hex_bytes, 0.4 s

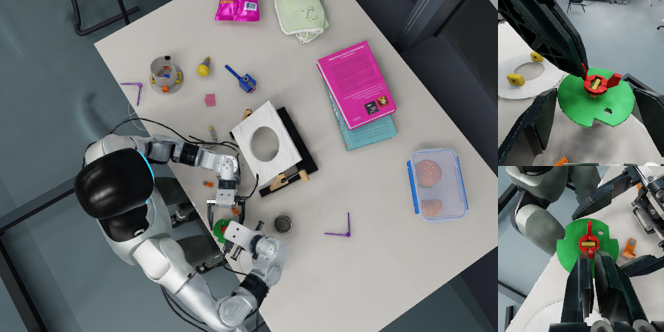R -47 1160 95, -64 70 32, 46 1 89, 3. L -64 1186 113, -3 25 -97, -100 -1 3, 71. Camera 1229, 0 97 24, 100 0 0

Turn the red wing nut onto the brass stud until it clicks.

7C97F383C80A7F87F8FFF8008008008008008004B4
